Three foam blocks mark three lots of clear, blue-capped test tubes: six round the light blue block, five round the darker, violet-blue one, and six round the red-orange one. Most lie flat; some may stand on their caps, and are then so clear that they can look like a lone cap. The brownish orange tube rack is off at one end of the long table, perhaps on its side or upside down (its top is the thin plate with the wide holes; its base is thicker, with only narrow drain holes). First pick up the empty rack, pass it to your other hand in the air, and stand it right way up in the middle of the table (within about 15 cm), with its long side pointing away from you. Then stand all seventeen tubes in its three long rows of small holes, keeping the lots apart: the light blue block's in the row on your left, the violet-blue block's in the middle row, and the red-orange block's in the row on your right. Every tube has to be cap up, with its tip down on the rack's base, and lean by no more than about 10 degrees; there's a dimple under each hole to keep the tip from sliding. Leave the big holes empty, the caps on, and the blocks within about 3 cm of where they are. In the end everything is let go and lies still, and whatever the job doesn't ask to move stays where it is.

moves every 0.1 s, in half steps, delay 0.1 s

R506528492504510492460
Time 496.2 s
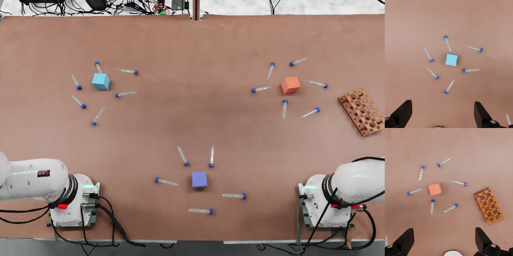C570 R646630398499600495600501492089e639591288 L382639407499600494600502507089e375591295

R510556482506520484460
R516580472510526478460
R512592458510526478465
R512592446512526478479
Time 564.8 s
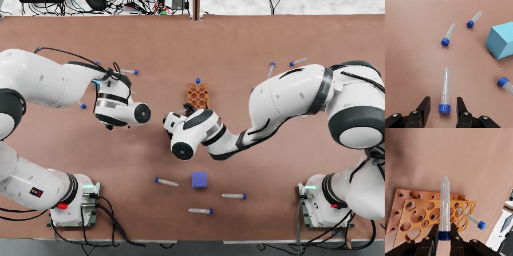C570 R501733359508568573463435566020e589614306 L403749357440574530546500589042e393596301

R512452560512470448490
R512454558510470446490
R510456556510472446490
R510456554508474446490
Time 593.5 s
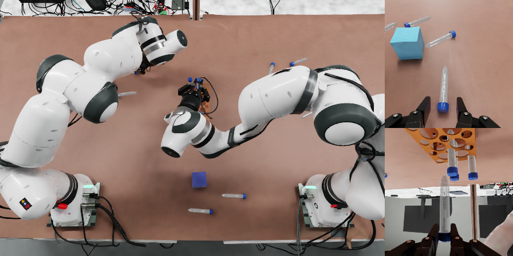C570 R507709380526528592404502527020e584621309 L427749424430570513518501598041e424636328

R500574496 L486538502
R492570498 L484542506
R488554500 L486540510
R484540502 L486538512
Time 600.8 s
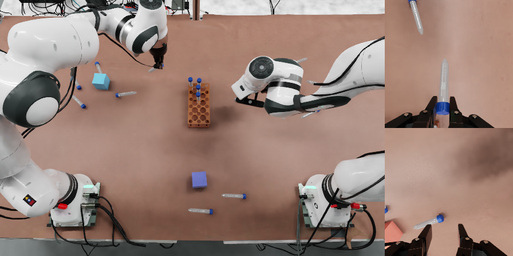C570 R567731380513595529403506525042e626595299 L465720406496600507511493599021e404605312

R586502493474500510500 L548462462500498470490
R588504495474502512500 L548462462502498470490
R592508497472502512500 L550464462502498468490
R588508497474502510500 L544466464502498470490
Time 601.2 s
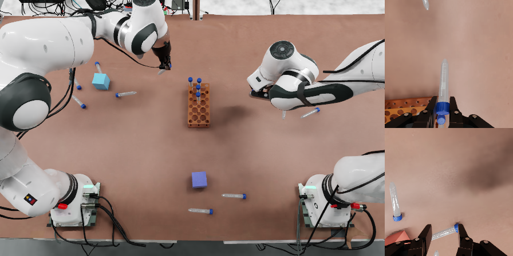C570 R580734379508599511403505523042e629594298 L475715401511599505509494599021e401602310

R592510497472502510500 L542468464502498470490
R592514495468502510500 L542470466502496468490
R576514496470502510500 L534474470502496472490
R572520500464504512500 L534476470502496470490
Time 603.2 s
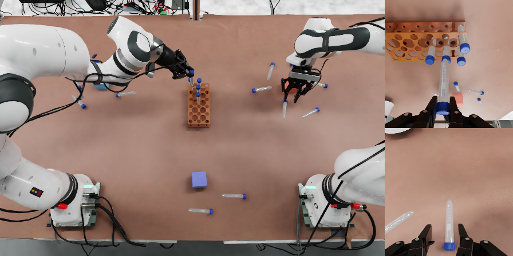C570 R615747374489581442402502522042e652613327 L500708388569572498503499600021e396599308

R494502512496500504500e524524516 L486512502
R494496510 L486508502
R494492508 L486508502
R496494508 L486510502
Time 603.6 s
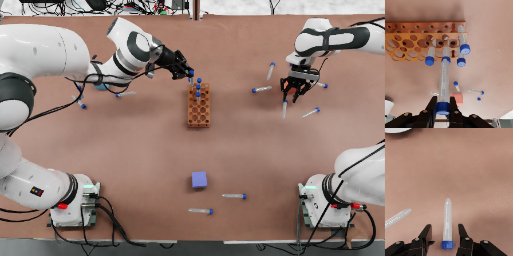C570 R614748375487579440402500521042e655616330 L499709388570572498503499600021e396600309

R498498504 L490508500
L494506500
R498504500
R498504498
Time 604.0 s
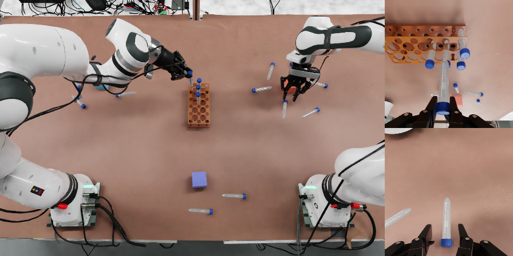C570 R614747376487579440402500522042e656616330 L498710388569572499503499600021e395600309

hold
hold
hold
hold
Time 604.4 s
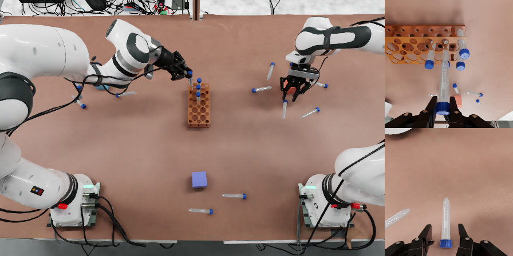C570 R614748376486579440403500522042e656617330 L498710388569572499502499600021e395600309

hold
R500516492 L498526498
R498532484 L498556494498500498490
R496544478 L500568494
R494552474e522520510 L502572498
R496548476e526520510 L506556504
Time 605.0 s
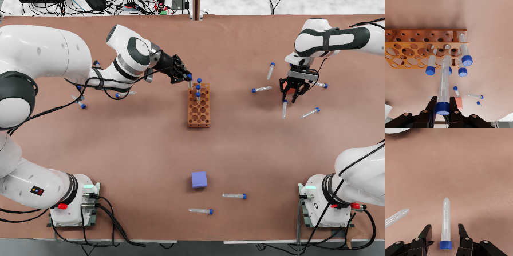C570 R614751375487578439402501522042e657618331 L497716387570572499502499600021e396601310

R496540478 L508536508
R496528484 L510518510
R496516488 L510508512
R496510492 L510502512
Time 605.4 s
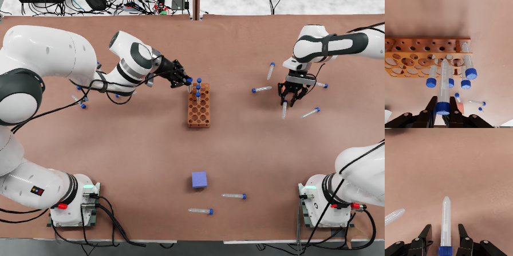C570 R613756373487578439402501522042e660621333 L497722386569572499502500600021e397603313

R496506492e518502496 L510502512
R496508492e522504496 L510504512
R496508490 L510506512
R498512490 L510510510
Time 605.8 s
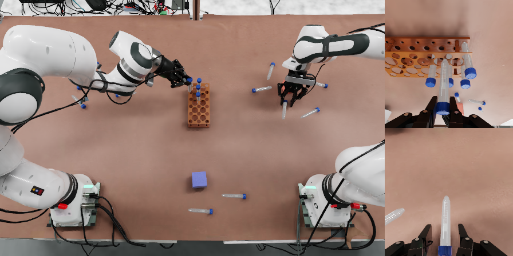C570 R613756373487578439402501522042e661622333 L497722387569572499502499600021e397603313

R498516492 L508514508
R498516494 L506518506
R496516494e516512502 L504518504
R498514494e518512502 L504518504
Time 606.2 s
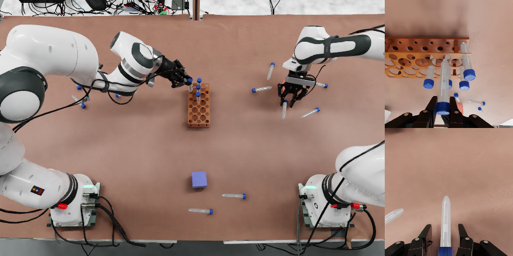C570 R613757372487578439402501522042e663623333 L497723387569572499502500600021e398604315

R496512494 L504518504
R496510494 L504522504
R498508494 L504524504
R496508494 L504534504
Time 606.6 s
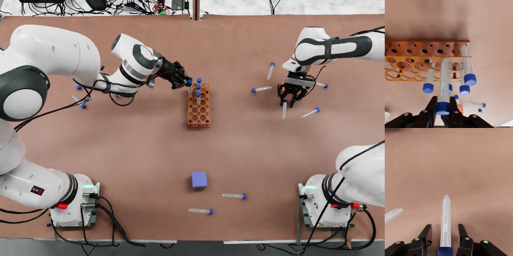C570 R613757372487579440402501522042e665624333 L497726387570572499502500600021e398605316

R496506494 L504538506
R498504494 L504534506
R500502496e514506498 L504532504
Re516508498 L504526504
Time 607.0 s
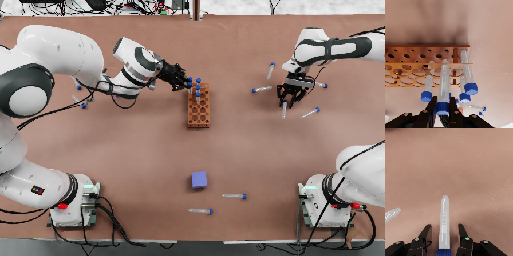C570 R613758372487579440402500522042e665625333 L497731387570572499502500600021e399607319

L504522504
L504522504
L504522504
L504522504
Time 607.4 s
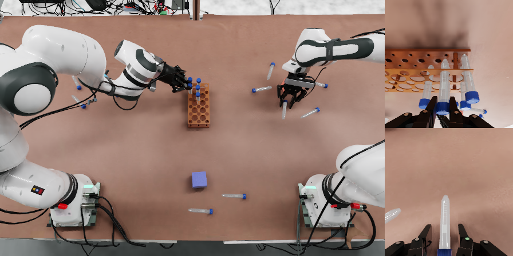C570 R613758372486579440403500523042e667625333 L497734387570572499502500600021e400609321

L504518504
L504512504
L504506504
R502498500500500500460 L504502504502500500514
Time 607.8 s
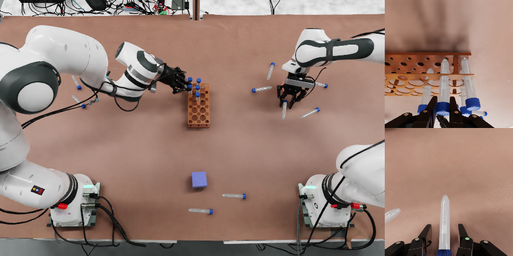C570 R613758371486579440403500522042e667626333 L497736387570572499502500600021e400610322

R502498500500500500460 L504502504502500500508
R502500500500500500460 L502502502500500500508
R502500500500500500476
R502498500500500500487
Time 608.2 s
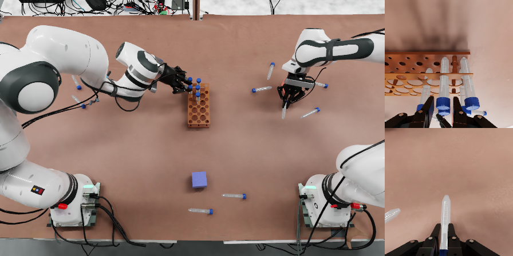C570 R613758372486579440403500522013e667626333 L498736388570572499502499600030e400610322

R502498500500500500487
R502498500500500500487
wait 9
R500482500 L500472498
R500464500 L500446498
R496450502498514492490 L504436484500500506513
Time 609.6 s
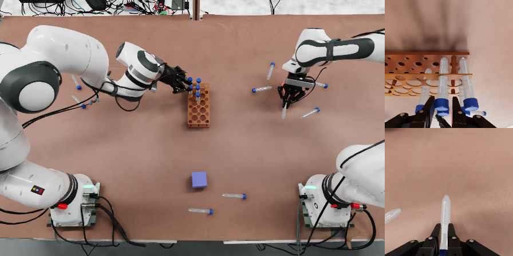C570 R613758371486579440402500522013e667625332 L498736388570572499502499600029e400610322

R492442504496530484490 L506434468500500510513
R478434506494542480490 L510440448498500516513
R464430508494546476490 L510452432498500520500
R452430510494548476490 L511464416500498522500
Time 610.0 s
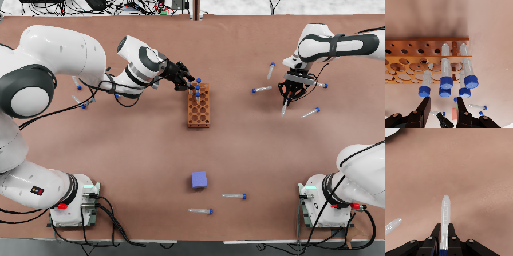C570 R611751372483578440407506535013e667623330 L502728386568573499503499600042e400607318

R444434512492550474490 L511472410502498522500
R438440514492550474490 L511480404502498524500
R434444516490550474490 L511484404502496524500
R452458514482570456490 L509488408504496522500
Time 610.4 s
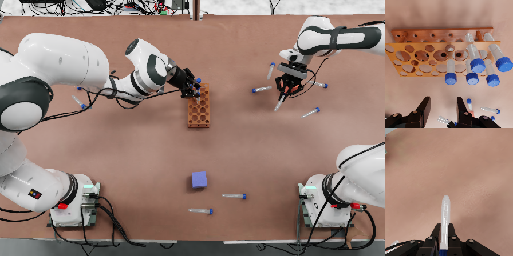C570 R603743374477578442420519557013e663618328 L508725374561579497504500600042e403603311

R472472512474594436490 L509490410504496522500
R490484510468610420490 L509492412504496522500
R500490512465618412490 L509494414504496522500
R480476518472598430490 L511494416504496520500
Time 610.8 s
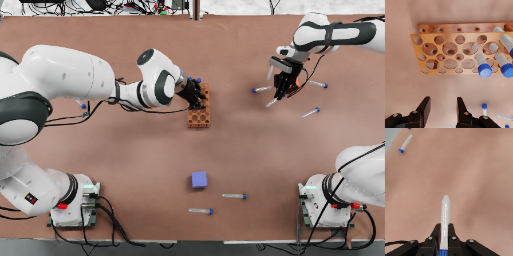C570 R598740374475577442464548580013e657615328 L513725359553585497505501600042e406601304

R458460524480576450490 L511494416504496520500
R440450528486560466490 L511496416504496518500
R432446530488554474490 L512496418506496518500
R432448530488552476490 L514496418506496518500
